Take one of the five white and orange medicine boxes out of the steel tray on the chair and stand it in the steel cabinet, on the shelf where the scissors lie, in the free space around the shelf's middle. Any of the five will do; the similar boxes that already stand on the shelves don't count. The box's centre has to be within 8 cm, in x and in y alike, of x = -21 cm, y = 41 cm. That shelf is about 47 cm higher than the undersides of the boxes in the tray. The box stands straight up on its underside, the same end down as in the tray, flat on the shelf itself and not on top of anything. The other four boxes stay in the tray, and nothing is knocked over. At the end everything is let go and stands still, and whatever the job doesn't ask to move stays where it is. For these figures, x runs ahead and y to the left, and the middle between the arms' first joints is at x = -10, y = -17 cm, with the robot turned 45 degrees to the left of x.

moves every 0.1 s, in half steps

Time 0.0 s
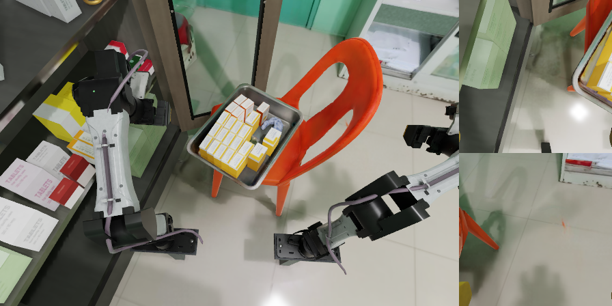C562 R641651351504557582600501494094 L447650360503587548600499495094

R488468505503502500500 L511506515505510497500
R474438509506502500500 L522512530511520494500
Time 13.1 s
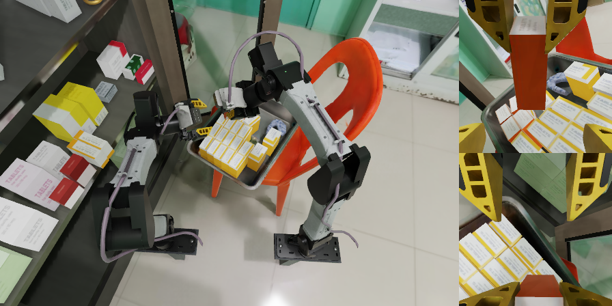C562 R502660371436575516474459588025 L490665370591520537527541413061

R501506498 L532508518
R501506498 L553518527
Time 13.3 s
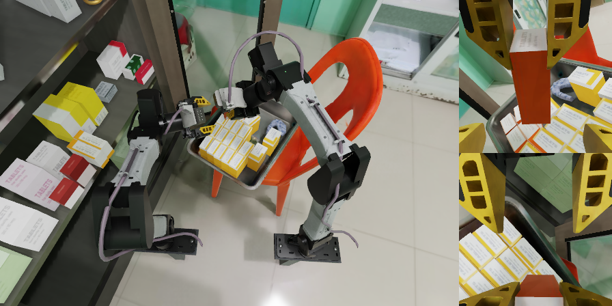C562 R502660371436575516474459588025 L494664371591518536525546415061

R501506498 L564530537487496499500
L564536539483494501495
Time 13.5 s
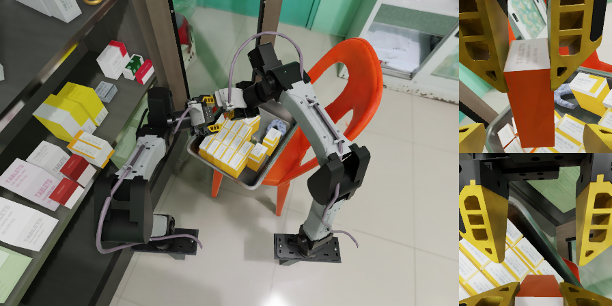C562 R502660371436575516474460588025 L500665373592518535523545414059

L558534540483492501495
L541524535489490501495
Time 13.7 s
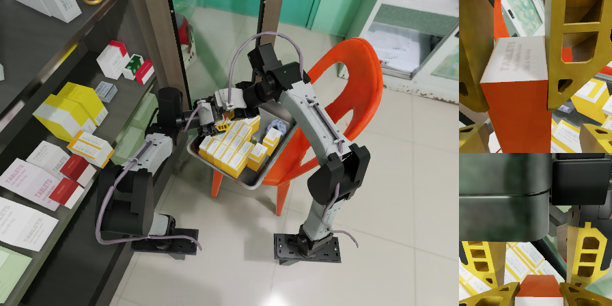C562 R502660371436576516474460588025 L505668374592520534523542412056

L529512533493490499500
L513504525494492500500
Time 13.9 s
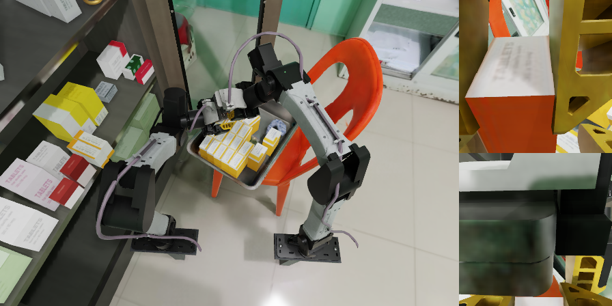C562 R502660371436576516474460588025 L507669376592520535525541412054

L504502520494494500500
L501498517499494502464
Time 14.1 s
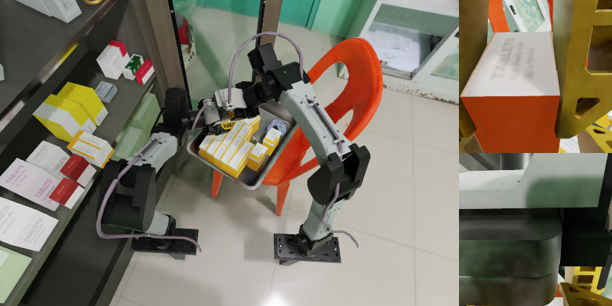C562 R502661371436576516474460588025 L508670376591520536525540412045

L500496516500496500464
L501496514500498500482
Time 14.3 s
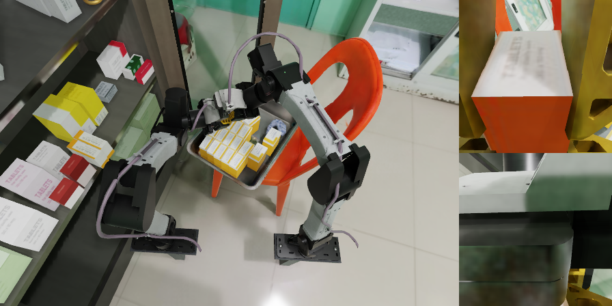C562 R502661371437576515474460588025 L507670377591521537526540412025

R500496503 L502496510500500500493
R500496503 L502496510500500500493
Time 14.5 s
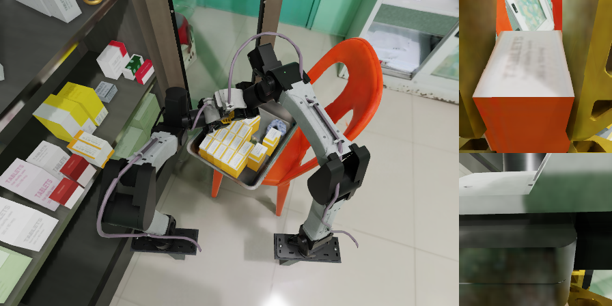C562 R502661371437576516474460588025 L508670377591521537526540412025

L502496507500500500493
R500496500500498500528 L500496506
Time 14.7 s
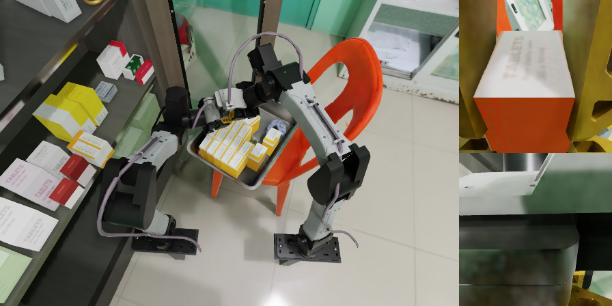C562 R502661371437576516474460588030 L508670378591521536526540412025

R498496499500498500528 L499496504
R498496499500498500515 L499494504
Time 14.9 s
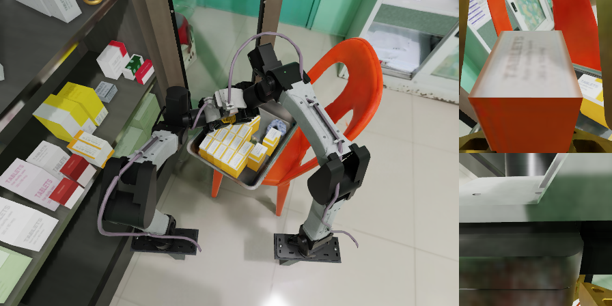C562 R502661371437576516474460588051 L508670378591521536526539412025

R498496499 L499494502
L500496500
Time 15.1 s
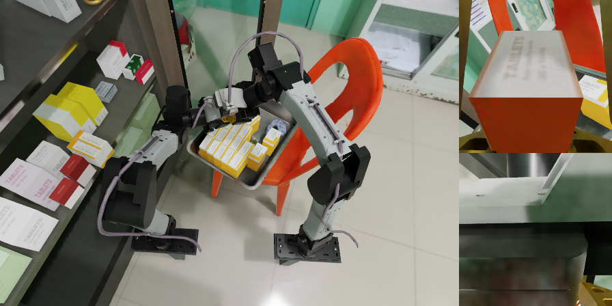C562 R502660371437576516474460588051 L508670378591521537526540412025

hold
R513486498 L480490501499494502490
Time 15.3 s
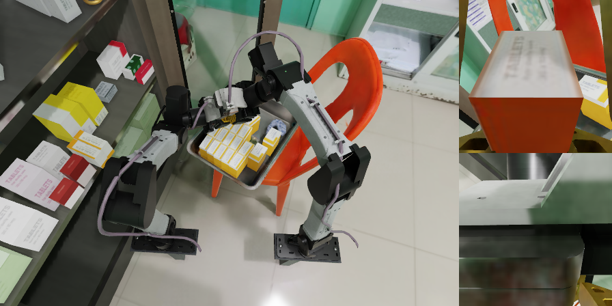C562 R503660371437576516474460588051 L508670378591521536526539412025

R526472494 L463484503497490500490
R538458496 L442458527495474503490
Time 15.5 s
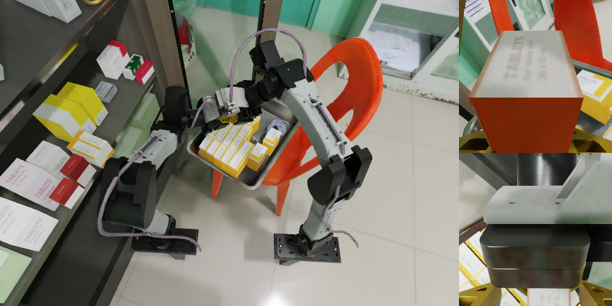C562 R504657369437576514473461588051 L505671379589524538528534411025

R545454500 L429428552493460505490
R543458503 L418400580490440505504
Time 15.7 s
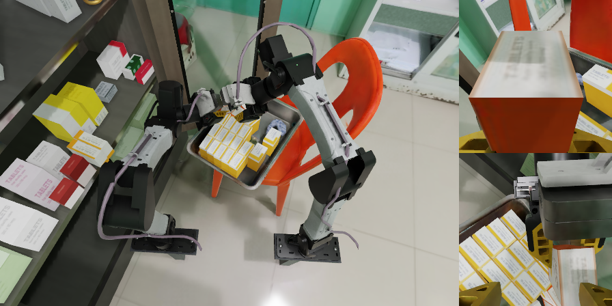C562 R508652368437576515473461588051 L500667383584528546537531412025

R536464502 L409388596488424505490
R520484504 L396384593485410503493
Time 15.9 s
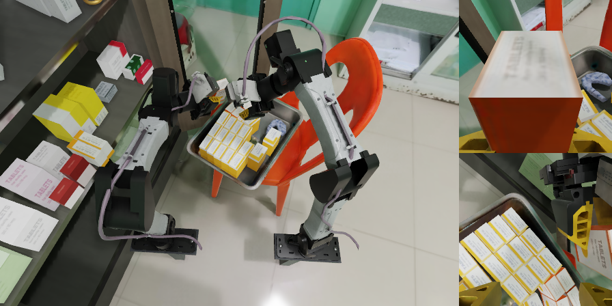C562 R510648367436576516473459587051 L494658390574533558552527419025

R511498509 L383382586483402501493
R505510510 L366380566484396497493
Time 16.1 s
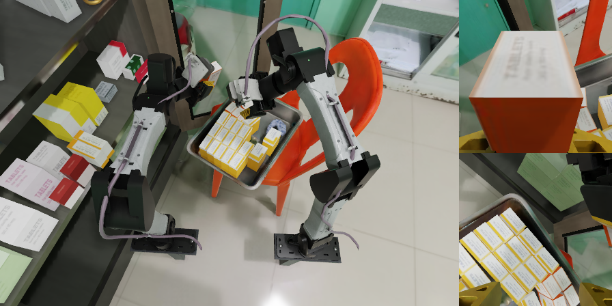C562 R511647367436575516473458587051 L487649396559538571569523431025

R505512510 L355378552490394494490
R506514511 L346380525494392492490
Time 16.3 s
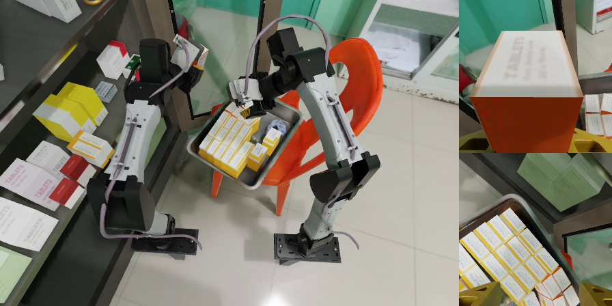C562 R511647367436575516473458586051 L477639400539541582584520450025

R506514511 L340384507495390490490
R505514510 L337384480502390489490
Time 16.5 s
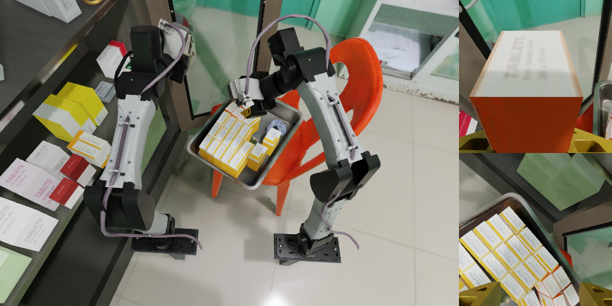C562 R511647368436575516473458587051 L467630399518543589594518472025

R502512507 L336384464506390490490
R500508503 L338390436512392489490
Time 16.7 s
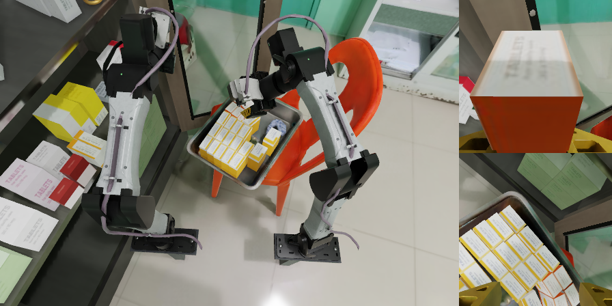C562 R511648368436575516473459587051 L456620395496543590599516497025

R502504501 L344390420518392492490
L352396399522396493490
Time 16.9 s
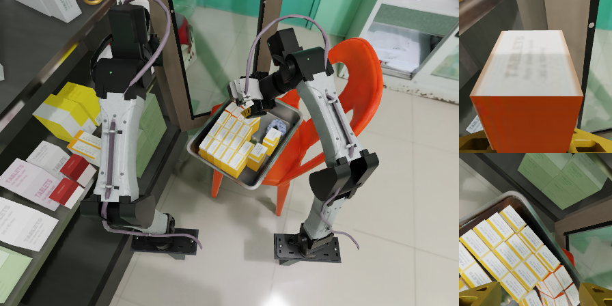C562 R511649368436576516473459587051 L446612389475540588597513522025

L358396383525398495490
L370406372527402497490
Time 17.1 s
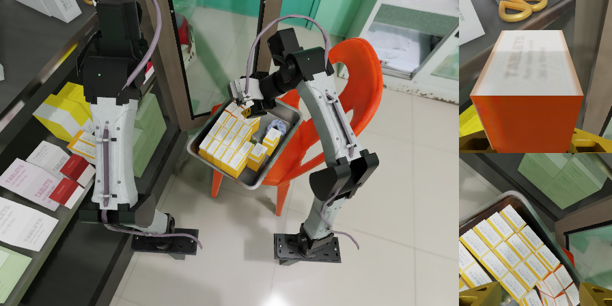C562 R511649368436576516473459587051 L436603379455537582589511544025

L381410365530408499490
L402428378528420501490
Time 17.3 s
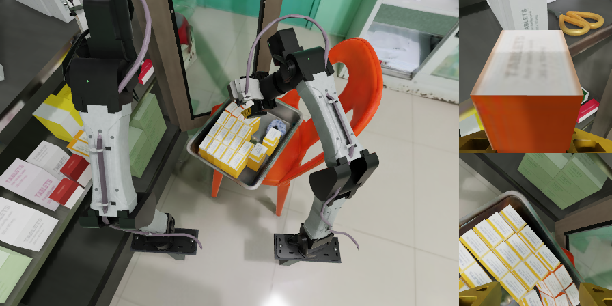C562 R511649368436576516473459587051 L429596369439532573578506562025

L418442390524430503490
L445468429516452503490
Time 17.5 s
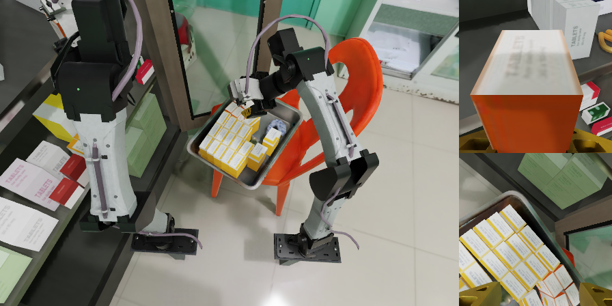C562 R511649368436576516473459587051 L423591361429527565568502573025

L465484464509470502490
L478498486503482503490
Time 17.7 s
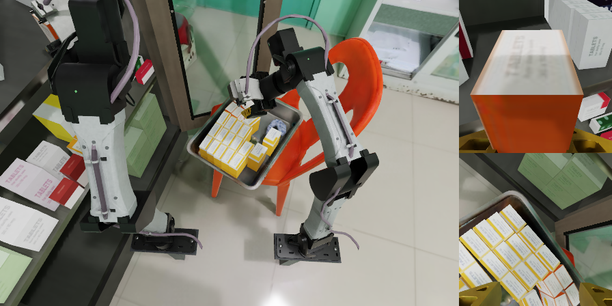C562 R511649368436576516473459587051 L422590359425526561564500577025

L484500491500488503490
L487502494499490502490
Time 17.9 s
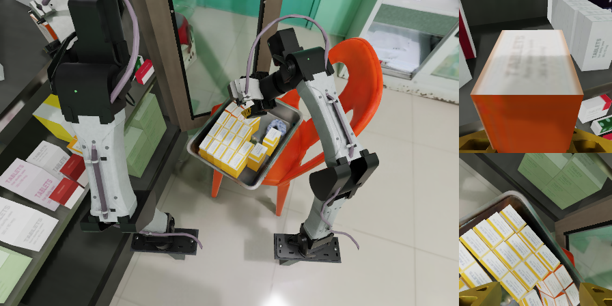C562 R511649368436576516473459587051 L421590358424525560562500578025

L488504495499492502490
L491504498499494502490
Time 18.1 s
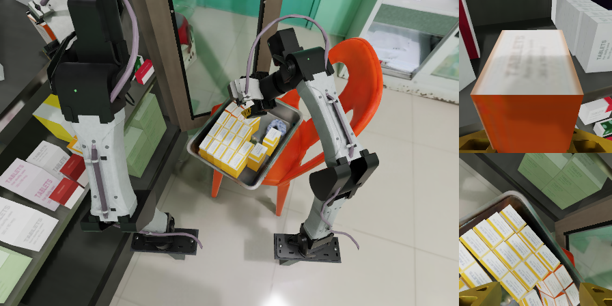C562 R511649368436576516473459587051 L420590358423525559561500579025

L496504499
hold
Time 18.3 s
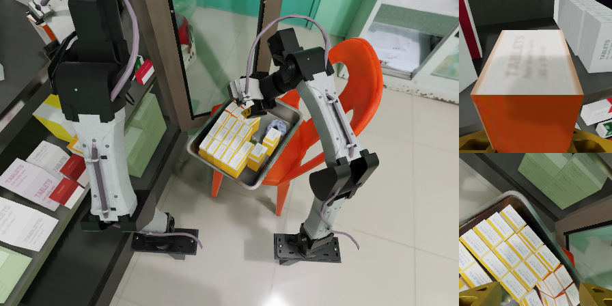C562 R511649368436576516473459587051 L420590358422525558560501580025

hold
hold
